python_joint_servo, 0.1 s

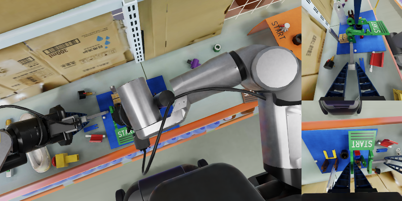R joints -107 -40 83 -109 90 -72 8, 333 38 71, 16 12 -98, 3 99 12, 8. L joints -56 89 -64 -103 -42 -48 3, 361 192 45, 11 -70 -70, -98 3 -18, 22. Camera 205 11 846, 18 -6 -98, -33 -94 0
right.servo_j([-1.873, -0.696, 1.447, -1.904, 1.576, -1.265, 0.146])
right.gripper.move(0.008)
left.servo_j([-0.976, 1.552, -1.125, -1.805, -0.729, -0.835, 0.059])
left.gripper.move(0.022)

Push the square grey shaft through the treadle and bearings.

right.servo_j([-1.868, -0.693, 1.450, -1.895, 1.581, -1.263, 0.139])
right.gripper.move(0.000)
left.gripper.move(0.000)
